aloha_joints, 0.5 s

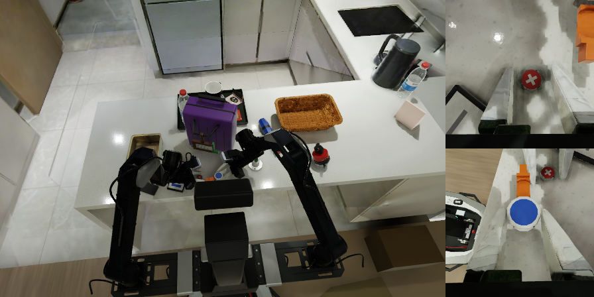R joints 25 144 -89 16 51 -70, 352 -4 43, -18 79 -58, 98 22 0, 35. L joints -23 135 -52 -30 -31 39, 369 88 12, 24 -67 -70, -94 -34 0, 40. Camera -155 9 1018, 55 -3 -83, -9 -100 -2
[-0.393, 2.358, -0.899, -0.518, -0.536, 0.684, 0.40, 0.445, 2.518, -1.548, 0.283, 0.885, -1.221, 0.36]

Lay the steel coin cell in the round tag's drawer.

[-0.396, 2.360, -0.903, -0.517, -0.524, 0.674, 0.00, 0.445, 2.518, -1.548, 0.283, 0.885, -1.221, 0.00]
